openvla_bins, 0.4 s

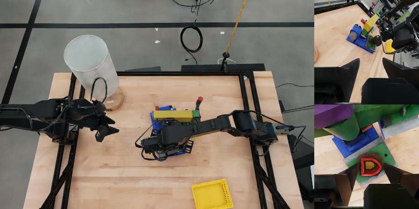R 65 168 988, 8 17 98, 95 29 -13, 59. L -171 88 875, 77 27 58, 40 50 -77, 52. Camera 1049, -1 -40 -92

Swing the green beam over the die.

124 123 100 128 128 128 189 128 128 128 128 128 128 169
